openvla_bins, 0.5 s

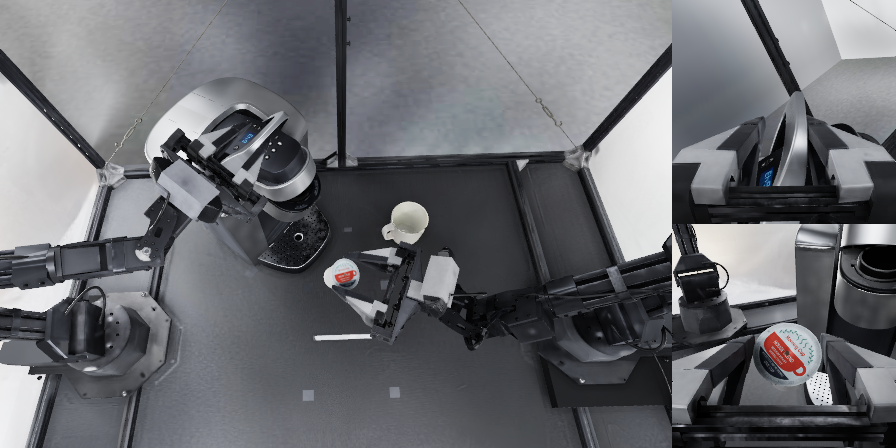R 14 77 618, -94 -30 18, 35 -85 40, 49. L -116 -127 561, 56 -77 31, 77 62 15, 28. Camera 841, -2 -44 -90

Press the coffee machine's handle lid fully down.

146 85 129 133 132 167 164 107 115 132 106 166 113 120
